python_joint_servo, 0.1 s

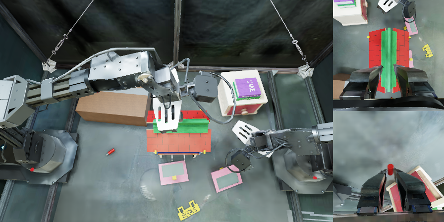R joints -6 -14 60 -29 43 -38, 95 -265 42, 33 4 -94, 54 81 23, 11. L joints 8 14 -27 -2 85 5, 63 -4 293, 1 -31 -95, -100 -4 0, 19. Camera -154 8 792, 42 3 -91, 3 -100 -1
right.servo_j([-0.106, -0.250, 1.039, -0.502, 0.751, -0.665])
right.gripper.move(0.011)
left.servo_j([0.146, 0.240, -0.468, -0.031, 1.483, 0.086])
left.gripper.move(0.019)

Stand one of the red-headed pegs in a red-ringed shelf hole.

right.servo_j([-0.194, -0.256, 1.061, -0.579, 0.479, -0.457])
right.gripper.move(0.000)
left.gripper.move(0.020)
